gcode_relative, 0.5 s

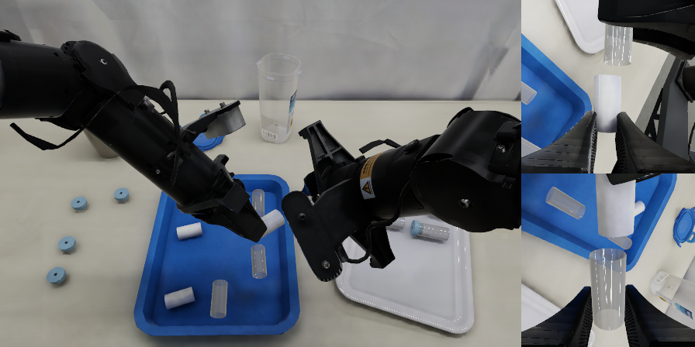R 292 -82 165, 50 32 -81, 65 47 59, 22. L 251 -3 170, -19 -67 -72, -63 -48 61, 13. Camera 19 -16 506, 68 0 -73, 1 -100 1

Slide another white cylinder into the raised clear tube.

T1 G91 G1 X0.0 Y0.0 Z0.0 A0.0 B0.0 C0.0 S0.0
T2 G91 G1 X1.2 Y-0.6 Z-0.3 A-0.1 B0.1 C0.2 S10.8
